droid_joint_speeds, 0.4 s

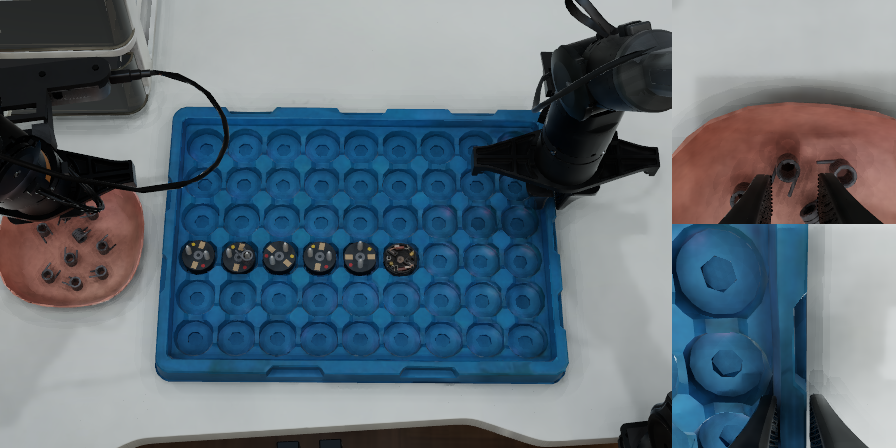R joints 10 106 -45 -3 31 20, 271 -249 30, 1 0 -100, -9 -100 0, 12. L joints -20 103 -39 22 20 -46, 291 213 43, 21 1 -98, 6 -100 0, 18. Camera -160 -11 970, 40 -3 -91, -8 -100 0

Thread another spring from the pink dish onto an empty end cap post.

[0.00, 0.00, 0.00, 0.00, 0.00, 0.00, 1.00, 0.11, 0.03, 0.04, -0.22, -0.14, 0.75, 0.82]
